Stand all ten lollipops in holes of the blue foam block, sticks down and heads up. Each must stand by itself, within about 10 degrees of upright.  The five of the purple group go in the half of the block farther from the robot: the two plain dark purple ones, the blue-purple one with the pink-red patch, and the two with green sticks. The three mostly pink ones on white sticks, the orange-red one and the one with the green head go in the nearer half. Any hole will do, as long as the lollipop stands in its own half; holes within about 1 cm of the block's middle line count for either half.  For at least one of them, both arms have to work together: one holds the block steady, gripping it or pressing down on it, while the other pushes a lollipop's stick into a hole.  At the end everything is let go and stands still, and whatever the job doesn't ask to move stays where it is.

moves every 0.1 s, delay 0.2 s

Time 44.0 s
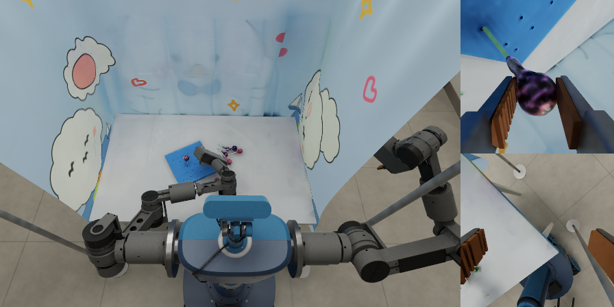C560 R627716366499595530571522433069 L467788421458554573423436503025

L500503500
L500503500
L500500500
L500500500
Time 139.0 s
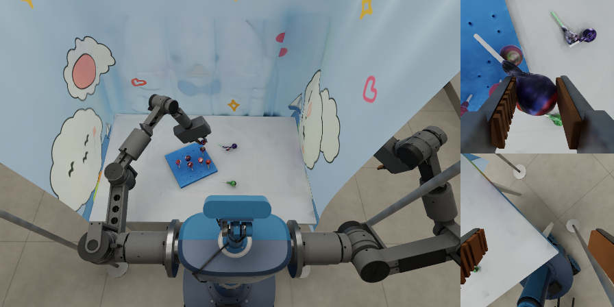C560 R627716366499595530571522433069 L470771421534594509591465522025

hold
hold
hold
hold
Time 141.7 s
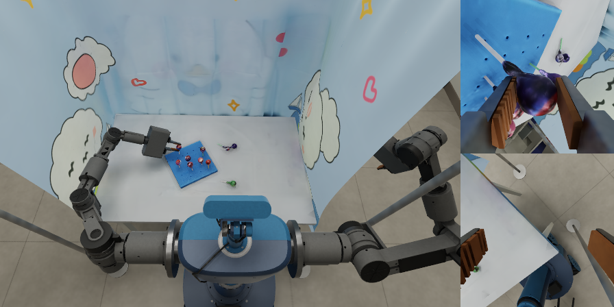C560 R627716366499595530571522433069 L441786423581557514538432563025

hold
L502500499
L503500499
L503501500
L502501500
L502501499
L502501499
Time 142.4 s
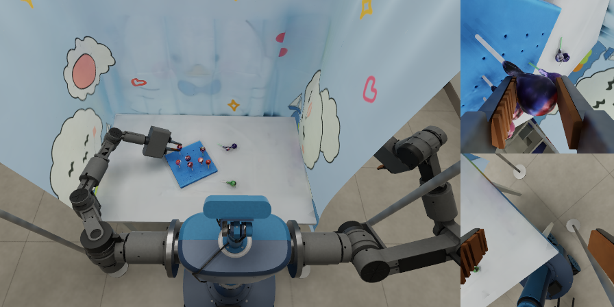C560 R627716366499595530571522433069 L441786422581557514538431562025

L503500500
L503500500
hold
L501501499
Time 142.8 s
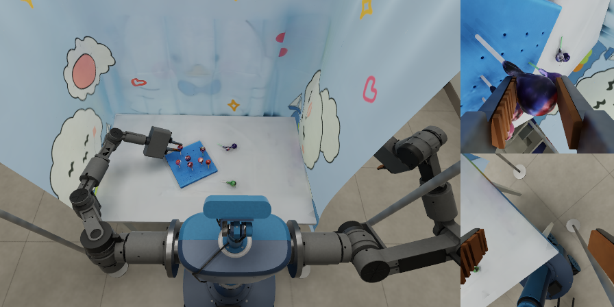C560 R627716366499595530571522433069 L442787422581557514538431562025

L502502499
L502502500
L502502500
L502502500
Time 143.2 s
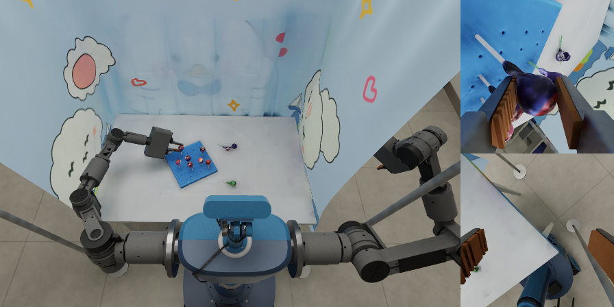C560 R627716366499595530571522433069 L443787422581557514538431562025

hold
hold
hold
hold
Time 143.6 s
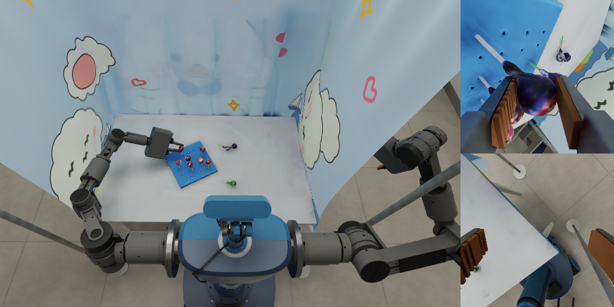C560 R627716366499595530571522433069 L444787422581557514538431562025

hold
L500499500
L500498501
L500498501
L500500500
L501502499
L501502499
L501502500
L501502500
L501502499
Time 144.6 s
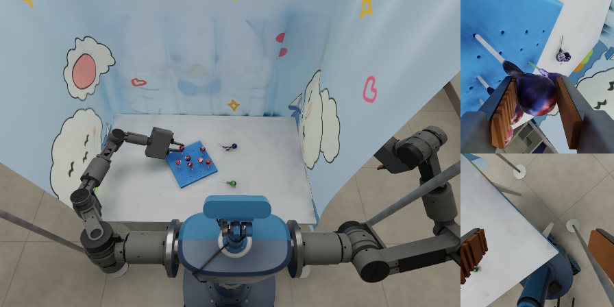C560 R627716366499595530571522433069 L444788422581557514538431562025

L501502499
L501501499
L501501499
L501502500
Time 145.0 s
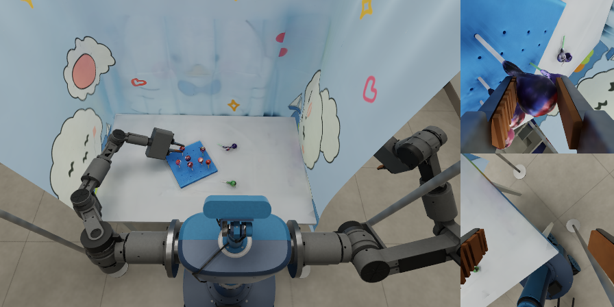C560 R627716366499595530571522433069 L445788422581557514538432563025

hold
L500502500
L500502500
L500502500
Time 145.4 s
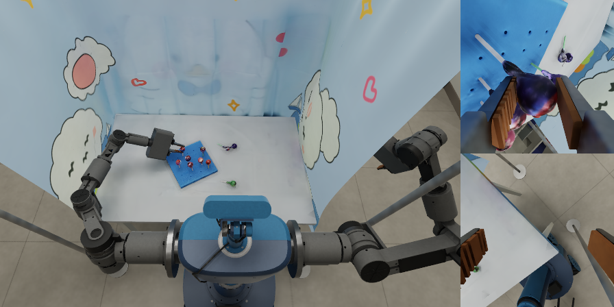C560 R627716366499595530571522433069 L445789422581557514537432563025

L500502500
hold
hold
hold
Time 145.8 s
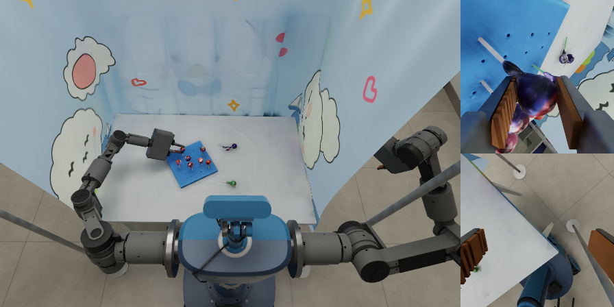C560 R627716366499595530571522433069 L445790422581557514538432563025

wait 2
L499502500499500499490
L498504500499500497490
L498505500499500496490
L498505501499500496490
L499502500499500498514
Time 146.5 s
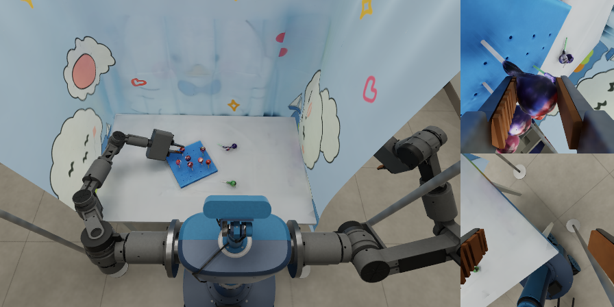C560 R627716366499595530571522433069 L444791422582555514536431563025

L500500500499500499511
hold
hold
hold
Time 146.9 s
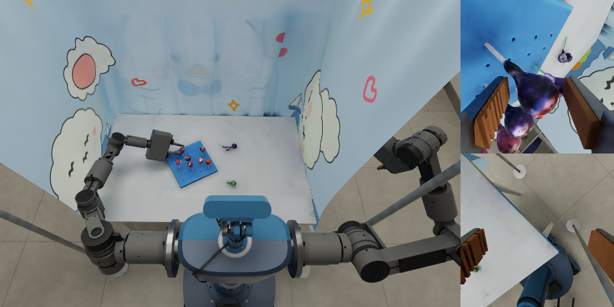C560 R627716366499595530571522433069 L444792422584553513534431564036

hold
L499493501
L498486501
L499475501
L500467500
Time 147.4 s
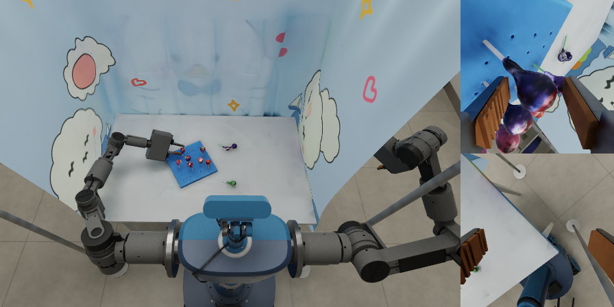C560 R627716366499595530571522433069 L444790422584553513534431564036

L499471500
L499476501
L500488500
L500497500
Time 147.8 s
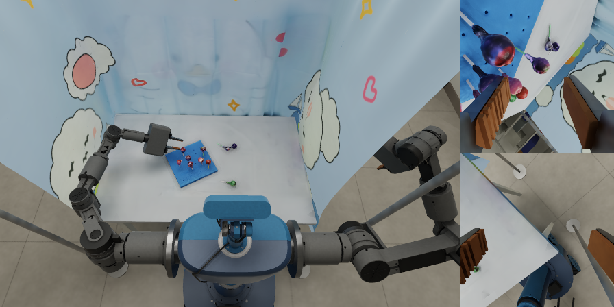C560 R627716366499595530571522433069 L444778422584553513534431564036

hold
hold
L501499501
L506497505501498499500
L513493510502497497500
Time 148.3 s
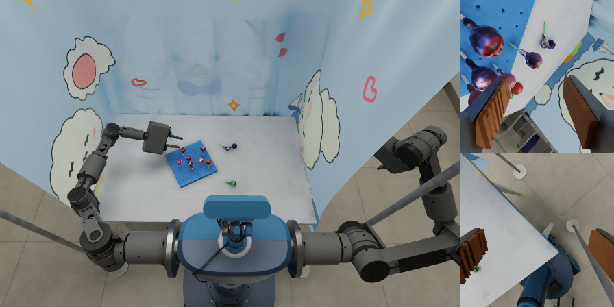C560 R627716366499595530571522433069 L444776422584553513534431564036

L519490514502496495500
L525487517502494493500
L529485520502492492500
L532482522502491491500
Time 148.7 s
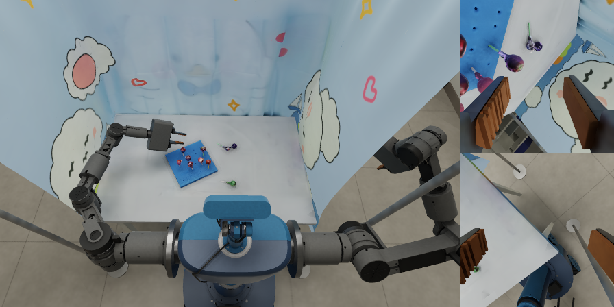C560 R627716366499595530571522433069 L450773427586548519526427563036

L534480524501490489500
L535479525499489488500
L536479525498488488500
L534480524497487488500
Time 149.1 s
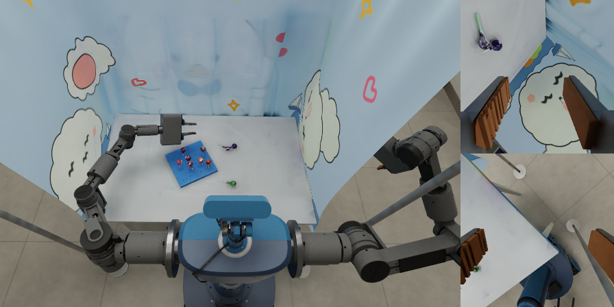C560 R627716366499595530571522433069 L463765437588534533506424564036

L532482523495486487500
L530486522493485487500
L528491520491485488500
L525497517489485488500
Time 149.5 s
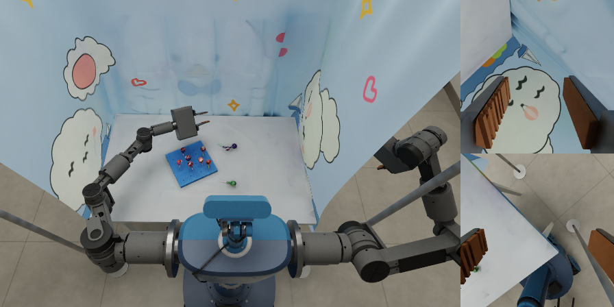C560 R627716366499595530571522433069 L477756448585520549478429567036

L523504513487485489500
L520511510485485490500
L520517504484486492500
L519524499482487493500
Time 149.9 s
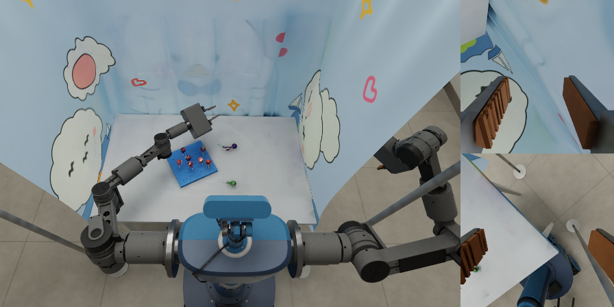C560 R627716366499595530571522433069 L487756455574517565451448570036

L518529493482488495500
L516533488482488497500
L514535483482489499500
L514536477482491500500
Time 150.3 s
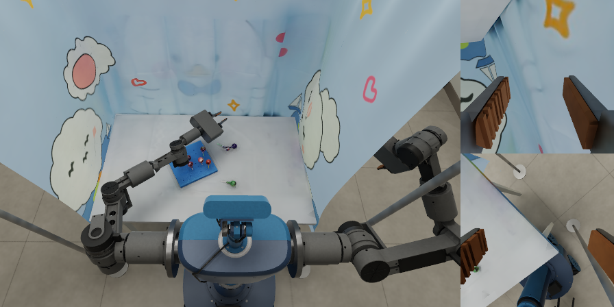C560 R627716366499595530571522433069 L495767454562529573433472569036

L513535474482492500500
L511533473484493501500
L510531471485495502500
L508527472487496502500
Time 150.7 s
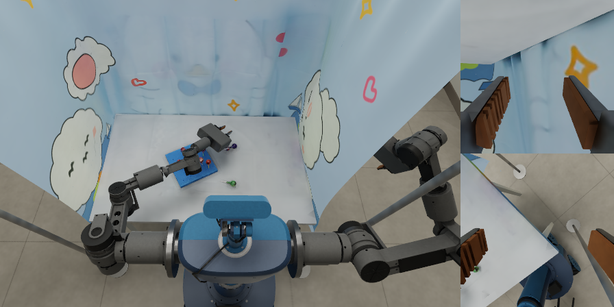C560 R627716366499595530571522433069 L500782444552548570424490564036

L507522474489496502500
L505517479492498503500
L504512484494499502500
L502507491496499501500
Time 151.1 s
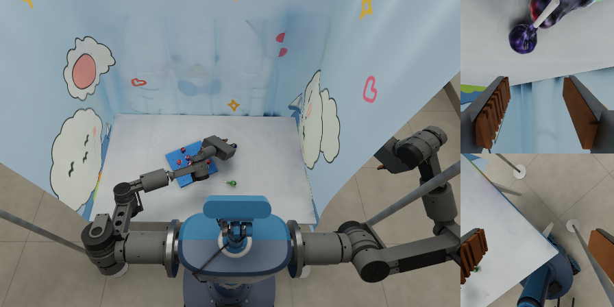C560 R627716366499595530571522433069 L503793433546562563420498560036

L501502497
hold
hold
hold
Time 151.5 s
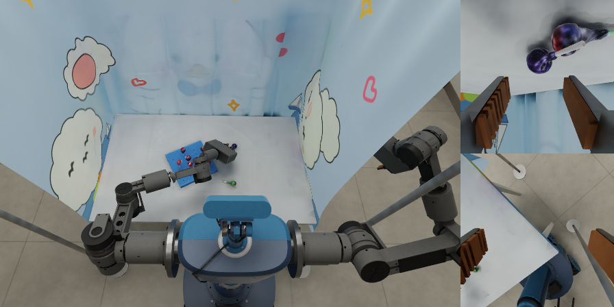C560 R627716366499595530571522433069 L504796429545566561419500559036

hold
L502504504
L504508508
L503506505
L504506505
L505508508
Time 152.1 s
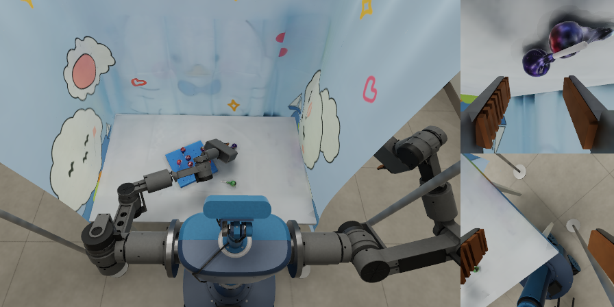C560 R627716366499595530571522433069 L504798431544566561419500559036

L503505504
L504506503
L505509506
L505509506
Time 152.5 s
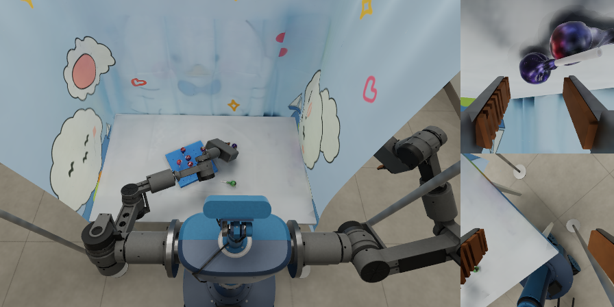C560 R627716366499595530571522433069 L506800434544566561419500559036

L505508505
L505507505
L503505503
L502504502
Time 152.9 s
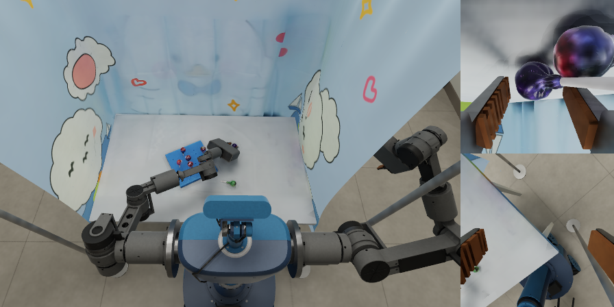C560 R627716366499595530571522433069 L508804436544566561419500559036

L502503502
L502502501
L501501500500500500474
L500500500500500500474
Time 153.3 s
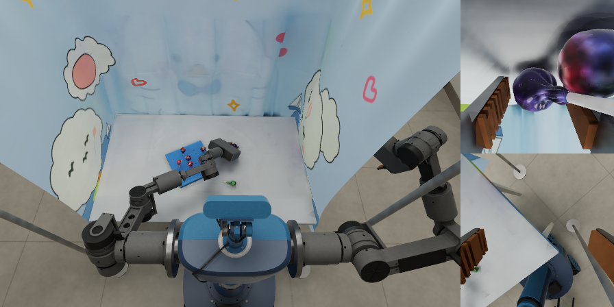C560 R627716366499595530571522433069 L509806437544566561419500559036

L500500500500500500486
L499500501500500500486
L500500500501500500486
L499494501
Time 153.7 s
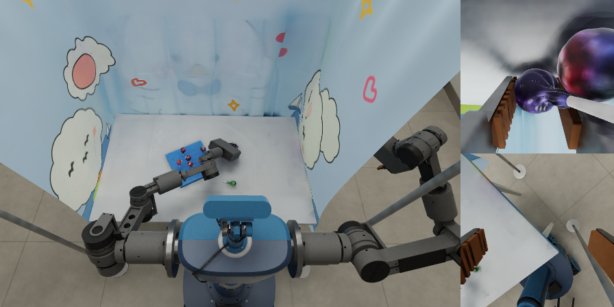C560 R627716366499595530571522433069 L509806437545566561419500559025

L498487503
L498472503
L499459501
L499455501
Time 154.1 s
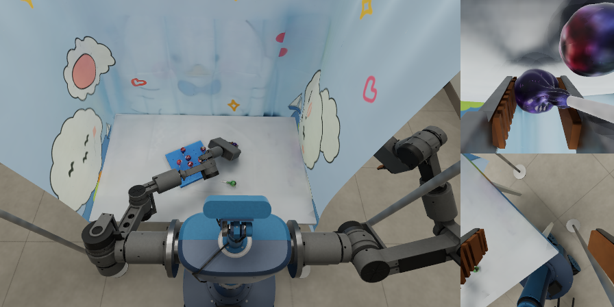C560 R627716366499595530571522433069 L509802437545566561420500559025

L499455501
L500475501489484485490
L500493501479469471490
L499500500477466469490
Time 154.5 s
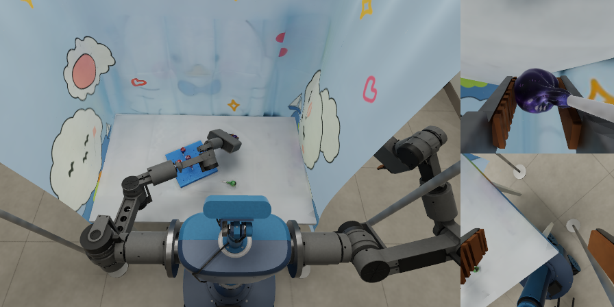C560 R627716366499595530571522433069 L509784438545566561417506555025

L499500500477466468490
L500500500477466468490
L500500501477465468490
L500500500477465468490
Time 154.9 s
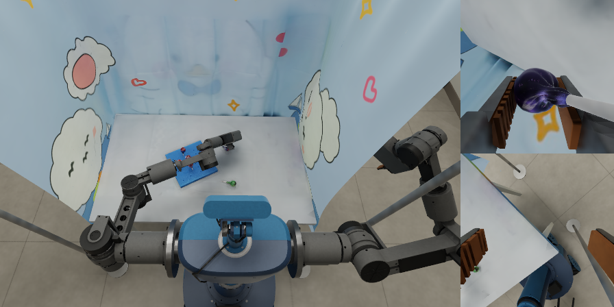C560 R627716366499595530571522433069 L508784438545566560419559496025

L500500500477466468490
L500500500477466468490
L500500500477466468490
L499500501477466469490
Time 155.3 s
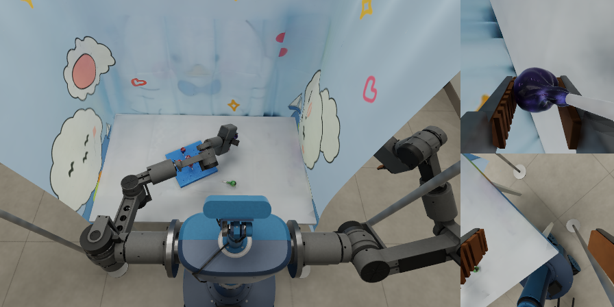C560 R627716366499595530571522433069 L509783438545566561474575439025

L499500501477466469490
L500500500477466468490
L500499500477466468490
L500499500477466469490
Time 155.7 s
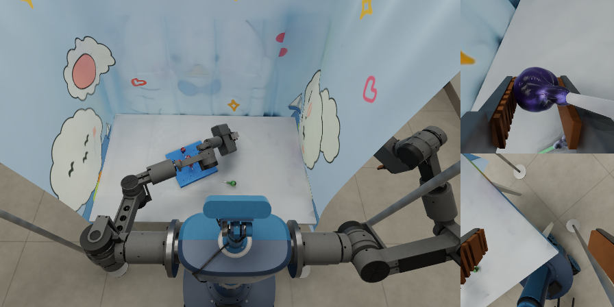C560 R627716366499595530571522433069 L508784438545566560546541421025

L500500501477465469490
L500500500488481483490
L500500500498497497490
hold
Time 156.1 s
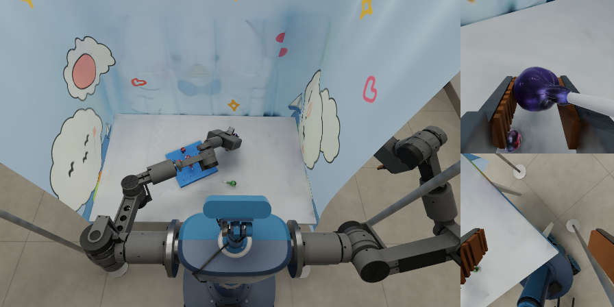C560 R627716366499595530571522433069 L509784438545566560586488450025

hold
hold
hold
L499500499500500501490
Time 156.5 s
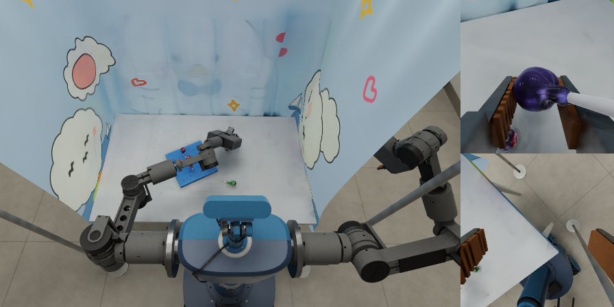C560 R627716366499595530571522433069 L509784437545566560586486451025

L496500496500501505490
L493501491499503510490
L489501485498505514490
L485500480498506518490
L481499475497507521490
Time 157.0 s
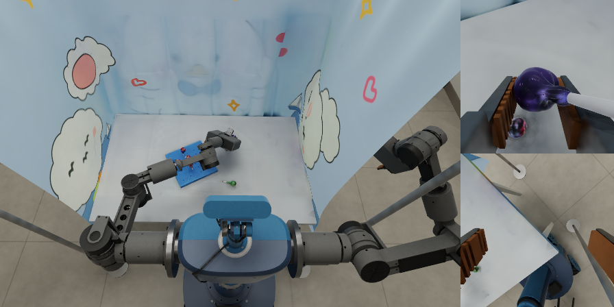C560 R627716366499595530571522433069 L506784435539571558586495449025

L478498471496509523490
L475496468495511525490
L472494466495511525490
L470492465494511524490
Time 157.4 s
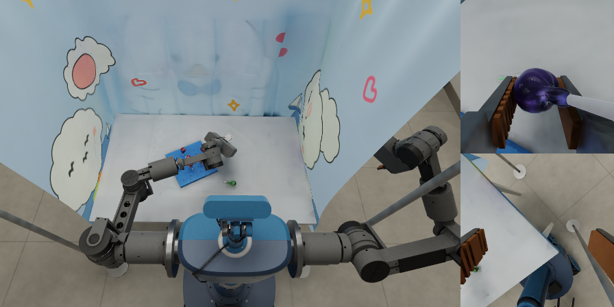C560 R627716366499595530571522433069 L497784424520584551576519438025

L470490467494511523490
L472489470494510521490
L475489475495509518490
L481491482496507513490
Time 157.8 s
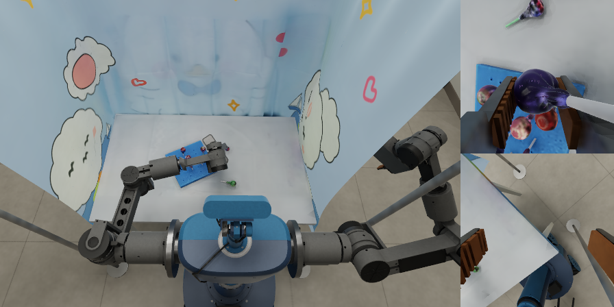C560 R627716366499595530571522433069 L484781409497591542554537424025

L489494489497504508490
L496498496499501503490
hold
hold
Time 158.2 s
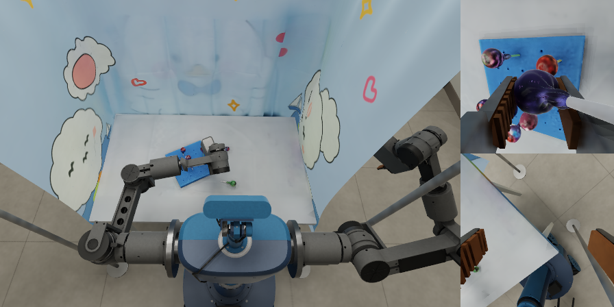C560 R627716366499595530571522433069 L478778403485592538540540418025

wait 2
L495505497499502503490
L483518489496506511490
L470531478492510521490
L460539466487514528490
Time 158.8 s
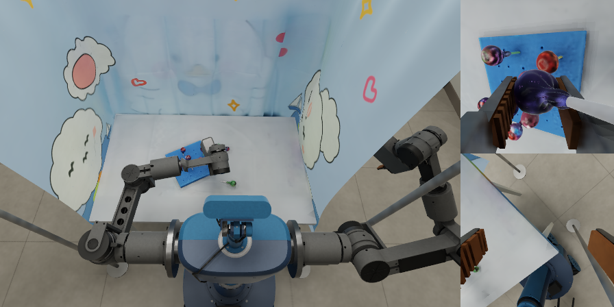C560 R627716366499595530571522433069 L475779402482591537536541416025

L456538458484517531490
L458531451482518531490
L463521449481517529490
L470512453481514526490
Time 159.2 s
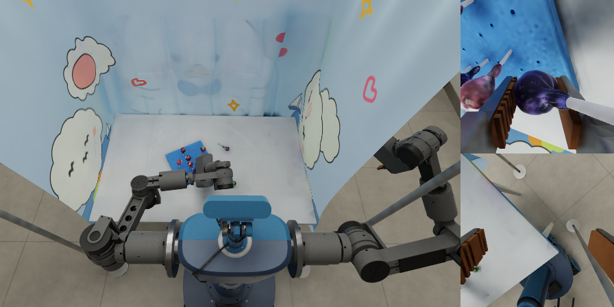C560 R627716366499595530571522433069 L458794387452583527499530405025

L479505464485510519490
L488502477491506511490
L496500491497502504490
L499500498
